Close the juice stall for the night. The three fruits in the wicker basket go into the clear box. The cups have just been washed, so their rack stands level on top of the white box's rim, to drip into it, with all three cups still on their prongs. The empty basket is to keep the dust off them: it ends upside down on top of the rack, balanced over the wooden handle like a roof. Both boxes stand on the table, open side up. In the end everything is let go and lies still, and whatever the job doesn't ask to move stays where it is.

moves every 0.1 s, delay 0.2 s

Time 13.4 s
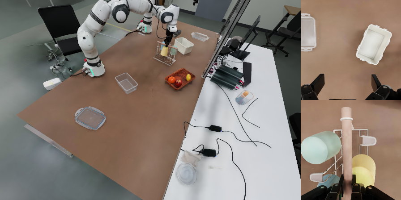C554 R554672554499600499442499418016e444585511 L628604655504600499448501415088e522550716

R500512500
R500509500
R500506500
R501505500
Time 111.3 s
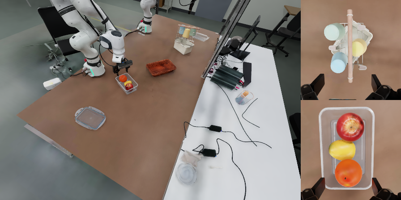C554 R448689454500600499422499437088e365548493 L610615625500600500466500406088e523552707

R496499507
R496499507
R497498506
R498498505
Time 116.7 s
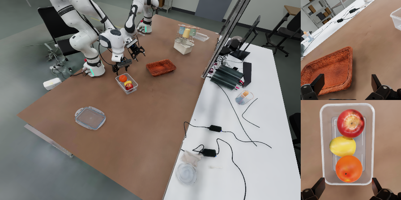C554 R447688456500600500422500437088e362549494 L489689515560544433421546460088e483598654

L500500502
L500500502
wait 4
L502500498500500500460
L504501495500500500460
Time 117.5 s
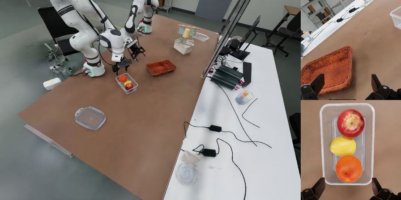C554 R447688456500600500422500437088e362549494 L490690515560545433421546460088e483599654

L511506487500500500460
L516510480500500500466
L521514471500500500481
L523517465499500500491
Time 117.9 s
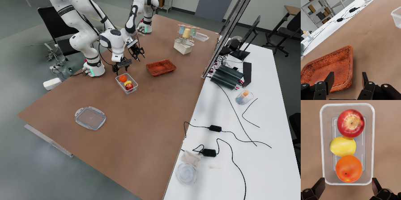C554 R447688456500600500422500437088e362549494 L491690515560545434421546460051e484599653

L523520462
L521522462
L518524466
L516525471
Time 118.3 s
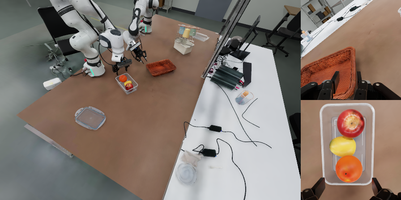C554 R447688456500600500422500437088e362549494 L499693508560545434421546460037e487606650

L513525479
L511525484
L509523488
L508521490
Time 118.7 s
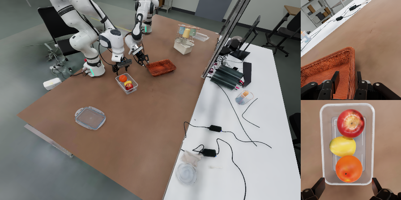C554 R447688456500600500422500437088e362549494 L505700502560544433421546460037e490617648

L506517491
L504513492
L502508493
L500504493
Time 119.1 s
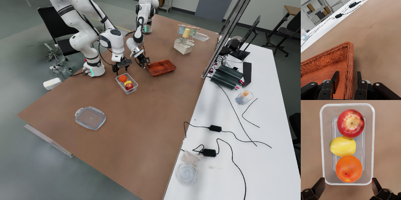C554 R447688456500600500422500437088e362549494 L508706501560544433421546460037e491623647

L499502494
L499501494
L499502495
L499502495
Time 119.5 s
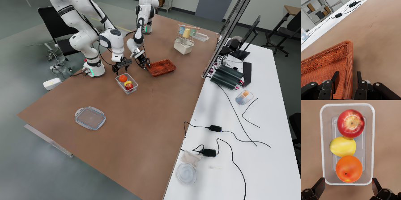C554 R447688456500600500422500437088e362549494 L508707501560544433421546459037e491625647

L499502496501499500463
L500502497500499500463
L500501497500499500464
L500500499500499500480
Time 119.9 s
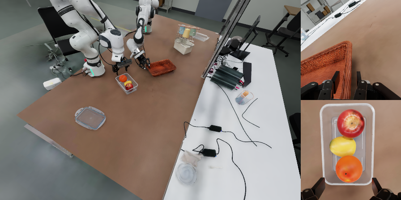C554 R447688456500600500422500437088e362549494 L508707500560545434421546460028e491627647

L499503502500499501493
L499503502500499501493
L499503503500499501493
L499503503
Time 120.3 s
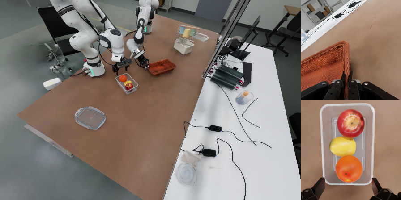C554 R447688456500600500422500437088e362549494 L508707499560544433421546460007e491629647

L499503503
L499503503
L499503503
L499495503
L499487503
L499467503
L500447503
L501441503
L502441504
L503455506502500498494
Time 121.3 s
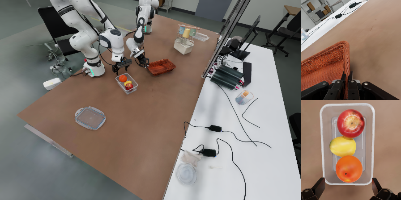C554 R447688456500600500422500437088e362549494 L507702498560545434421544458006e491626647

L505469507503501497494
L506480507503501496494
L507484506503501496494
L507483505502501496494
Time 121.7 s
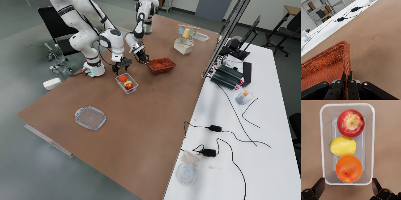C554 R447688456500600500422500437088e362549494 L506693498559545434420542457006e491619647

L506481503502501496494
L506480503501501496494
L505484502501501497494
L503490502
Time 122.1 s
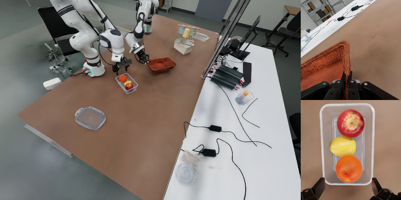C554 R447688456500600500422500437088e362549494 L507693499560546434421544458006e491617647

L502497501
hold
L500503499
L499502498
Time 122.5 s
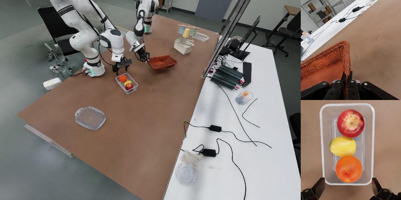C554 R447688456500600500422500437088e362549494 L508689500560546435421546459006e492613648

L499500497
L499500496
L499500497
L499500497
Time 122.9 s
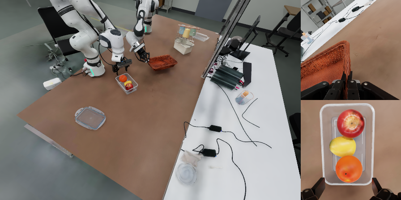C554 R447688456500600500422500437088e362549494 L508689500561545435421547460006e492612648

L499500497
L499500497
L501497499500499498494
L503494502502498496494
L508487510506495490494
L512482518511493485494
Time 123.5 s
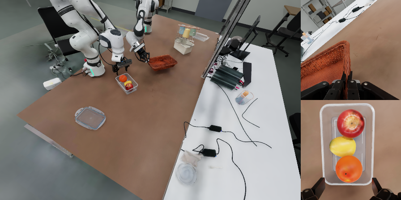C554 R447688456500600500422500437088e362549494 L508689500561545435422546459006e492612648

L514478526516491482494
L515477532519490482494
L517477536521490482494
L519478539522490483494
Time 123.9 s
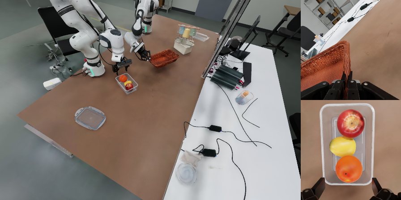C554 R447688456500600500422500437088e362549494 L513684504572540442433561458006e489612648

L522481542523490484494
L523483544524490484494
L524483547525490485494
L524483548525490485494
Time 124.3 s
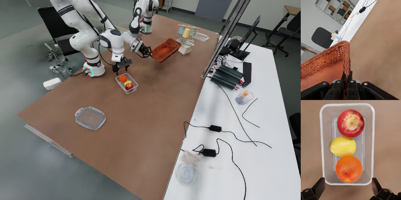C554 R447688456500600500422500437088e362549494 L517678511583534455448577463006e487611649

L523482549526490486494
L523481550526489486494
L523481550527489487494
L523480550527489487494
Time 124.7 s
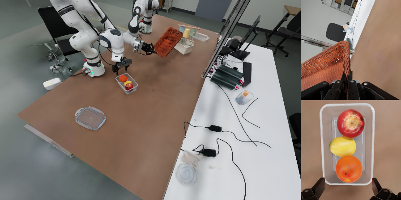C554 R447688456500600500422500437088e362549494 L526671523593525472469592477006e485608650

L522480550527489488494
L522480550527488488494
L521479550527488489494
L521479549528487490494
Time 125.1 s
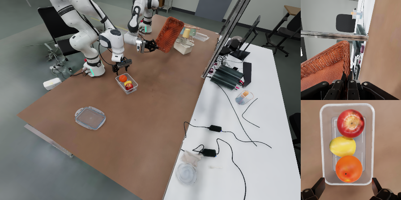C554 R447688456500600500422500437088e362549494 L533664534598513487486599496006e484606651

L520478549528487491494
L520478549528486491494
L519477548527486492494
L518477548527485492494
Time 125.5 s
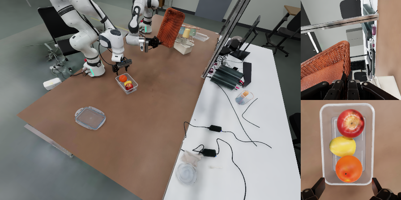C554 R447688456500600500422500437088e362549494 L540657545600501501499598517006e484605651

L517477547527485493494
L517477546527484494494
L517478545527484495494
L516477544527483495494
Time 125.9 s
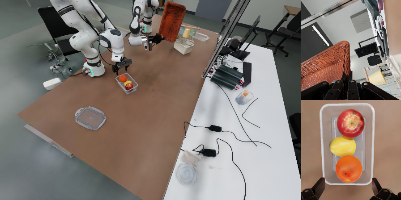C554 R447688456500600500422500437088e362549494 L546649556598487514506592539006e484603652

L516478544527483496494
L515478543527482496494
L515478542526482497494
L515478541526481498494
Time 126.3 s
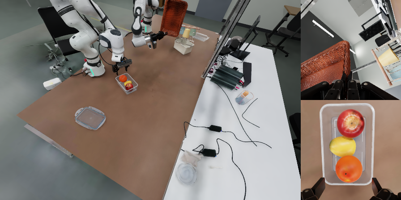C554 R447688456500600500422500437088e362549494 L551642567593475525505580560006e484602652

L515479540526481500494
L515480539526480501494
L516482539525480502494
L517484539525479503494
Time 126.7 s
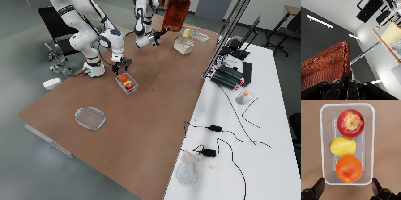C554 R447688456500600500422500437088e362549494 L556635576586463535497565576006e485601652

L518486539524478505494
L519488539523478506494
L520489540522477507494
L520490540522477509494
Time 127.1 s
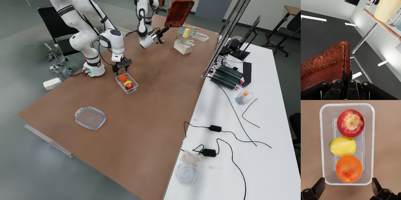C554 R447688456500600500422500437088e362549494 L560630585578454543481547586006e487600652

L520492540521476511494
L520494541520476512494
L520496542519475513494
L520498543518475514494
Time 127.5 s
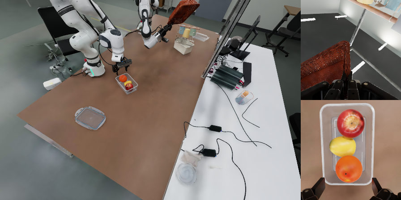C554 R447688456500600500422500437088e362549494 L566626594570447549461529587006e490599652

L520501544517475516494
L520502544516475517494
L519503544514475519494
L519503544514475519494
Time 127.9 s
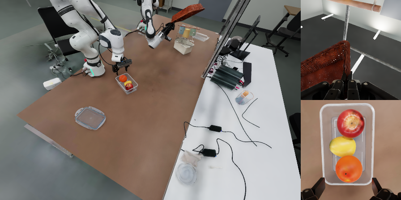C554 R447688456500600500422500437088e362549494 L572625602563445555441511580006e494598652

L518504545513475520494
L517506545512476521494
L515507545510477522494
L512507542509479521494
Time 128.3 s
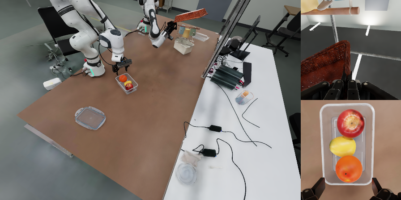C554 R447688456500600500422500437088e362549494 L578626611558446561424492565006e498596653

L508506536507482518494
L506507532505485517494
L503507529504487515494
L501507526504489514494
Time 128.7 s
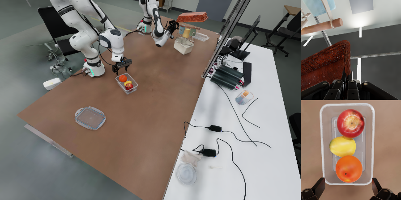C554 R447688456500600500422500437088e362549494 L583627620554449567416476549006e502594653

L501507524503490513494
L500507523503491513494
L499506520502492511494
L500506520502492511494
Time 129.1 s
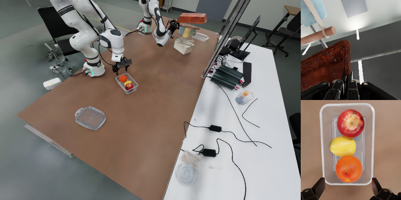C554 R447688456500600500422500437088e362549494 L584628624552451570414468541006e503593654

L500506520502492511494
L500506520501492511494
L499505518501494509494
L498504516500495508494
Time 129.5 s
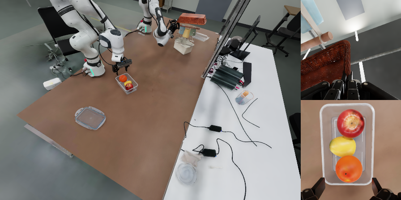C554 R447688456500600500422500437088e362549494 L585629626551452571414464536006e504593654

L497503514500496508494
L496503513500496507494
L496504513500496507494
L496504513501496507494
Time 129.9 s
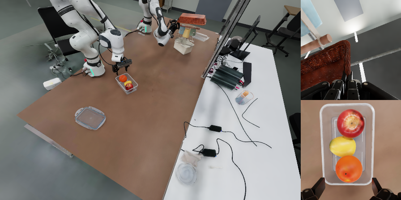C554 R447688456500600500422500437088e362549494 L585629627550453572414462535006e505592654

L498502512501497506494
L499501509500498504494
L500500505
hold
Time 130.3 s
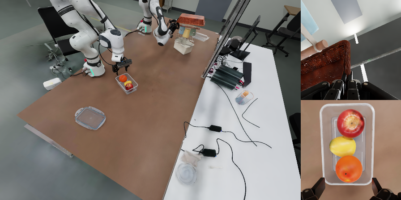C554 R447688456500600500422500437088e362549494 L584630629550454573415458532006e505591655

hold
L501502498
L501503498
L501502498
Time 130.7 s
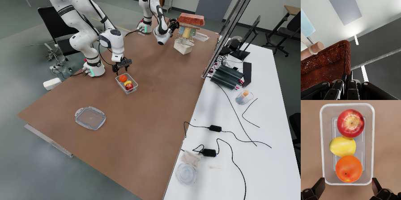C554 R447688456500600500422500437088e362549494 L584630631550456574416457531006e505589656

L501502498
L500501498
L500501498
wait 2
L500504500502500499494
L500506501504500500494
L501514504507500501494
L502520507510499502494
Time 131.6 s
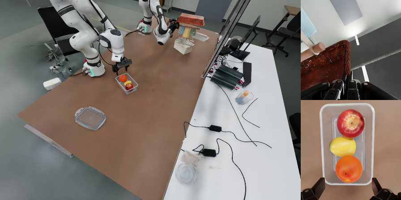C554 R447688456500600500422500437088e362549494 L585630630551456574416456532006e505589656

L501524506509499501494
L501525504507499500494
L501525501504500500494
L500524500
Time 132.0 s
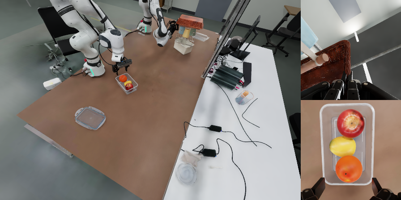C554 R447688456500600500422500437088e362549494 L585635632551452571416453528006e505591655

L499524499
L499523499
L499517498
L500516497498499498494
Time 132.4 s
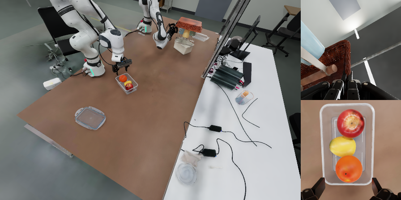C554 R447688456500600500422500437088e362549494 L585642633552450569417450526006e505596653

L500515497498499498494
L500515497498499498494
L499514495498500498494
L498512494498500498494
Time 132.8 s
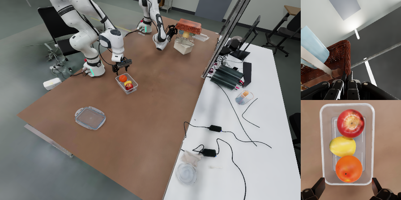C554 R447688456500600500422500437088e362549494 L585645633552449569417450526006e506598652

L497512494498500498494
L496513494498499498494
L496512495
L496511497
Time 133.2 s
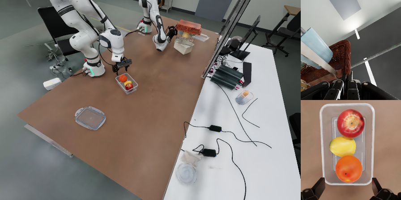C554 R447688456500600500422500437088e362549494 L585648632552449569417450526006e506601651

L496509498
L496508499
L496507499
L496507499
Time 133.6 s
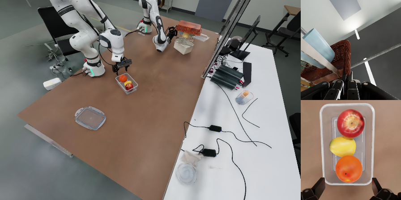C554 R447688456500600500422500437088e362549494 L585649631552449569417451527005e506603650

L497507500
L497507500
L498506500499500500517
L498505501499500501517
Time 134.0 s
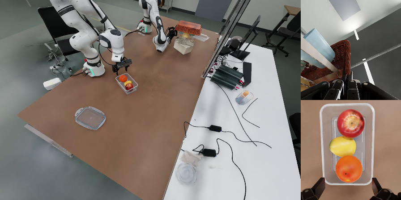C554 R447688456500600500422500437088e362549494 L585650631551449570416452526005e506604650

L499504501499500501517
L501500500500501500507
L503496500
L504495500
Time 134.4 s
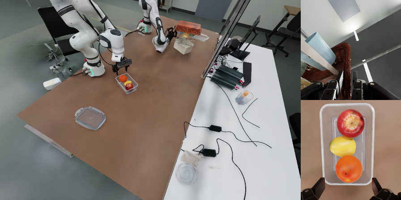C554 R447688456500600500422500437088e362549494 L583652631551450570416452526022e506605649

L504495500
L503495499
L502496499
L502497499
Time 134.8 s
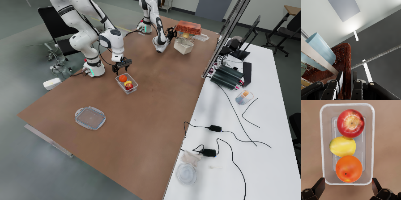C554 R447688456500600500422500437088e362549494 L584652631550450570416452526022e506605649

L501497498
L501497498
L501498498
L500498499
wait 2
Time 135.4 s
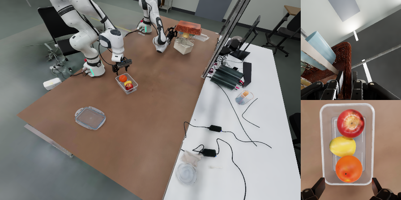C554 R447688456500600500422500437088e362549494 L584651631550450570416453527022e506605649

hold
hold
hold
hold
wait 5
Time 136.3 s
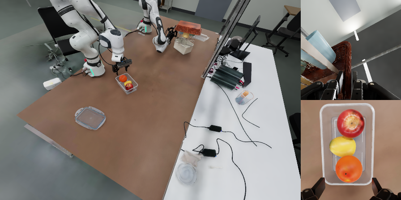C554 R447688456500600500422500437088e362549494 L584651630551450570416453527022e506605650

hold
hold
hold
L499502499
